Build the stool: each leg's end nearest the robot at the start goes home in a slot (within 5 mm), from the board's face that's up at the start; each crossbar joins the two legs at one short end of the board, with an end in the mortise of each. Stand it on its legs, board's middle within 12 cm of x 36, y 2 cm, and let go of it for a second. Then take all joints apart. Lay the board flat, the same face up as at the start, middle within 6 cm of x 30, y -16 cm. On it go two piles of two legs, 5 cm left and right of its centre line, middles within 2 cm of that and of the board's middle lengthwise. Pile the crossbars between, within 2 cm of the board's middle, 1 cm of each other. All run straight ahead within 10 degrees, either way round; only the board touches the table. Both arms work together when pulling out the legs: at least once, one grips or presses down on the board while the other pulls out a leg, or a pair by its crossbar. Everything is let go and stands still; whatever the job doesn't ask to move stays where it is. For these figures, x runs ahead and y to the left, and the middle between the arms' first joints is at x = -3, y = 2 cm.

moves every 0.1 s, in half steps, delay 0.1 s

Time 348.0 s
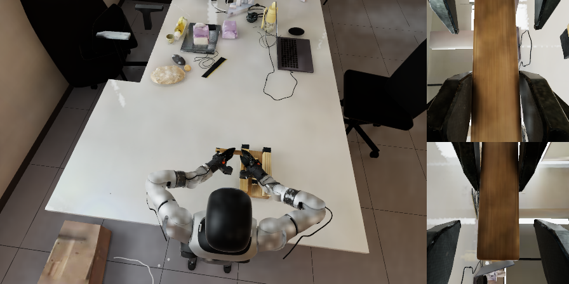C559 R534727374443501582500400501048e587702307 L529726377577502564498600499026e455706330

hold
R500500500500500502460
R500500500500500502460
R500500500500500500467
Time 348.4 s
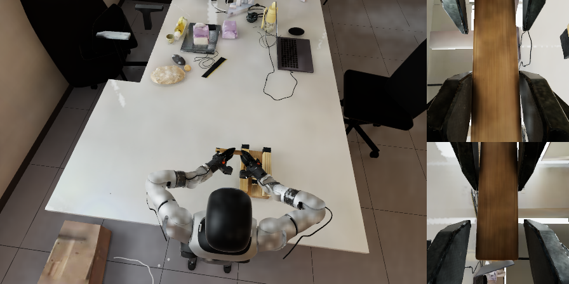C559 R534727375443501582500400501030e587702307 L529726377577502564498600499026e455706330

R500500500500500500476
R500500500500500500476
R500500500500500500476
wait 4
L500500500500500500527
L498500498500500500527
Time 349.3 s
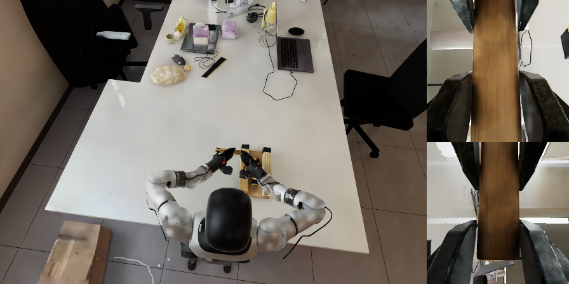C559 R534727375443501582500400501026e587702307 L529726377577502564498600499029e454706330

L485500488500500500522
L472500479
R500500498498500502490 L448502467498496498500
R502502498496502502490 L441504456494496497500
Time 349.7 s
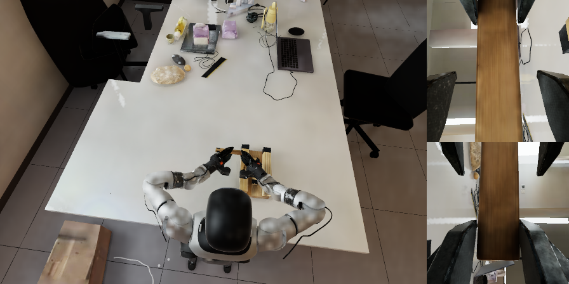C559 R534727375443501582500400501026e587702307 L524726375576502565498600498051e451705328

L457502468494498497500
R506506495489506507490 L460502478487494493500
R511510493479512512490 L450506483479490490500
R515512490472516517490 L429506489473482489500
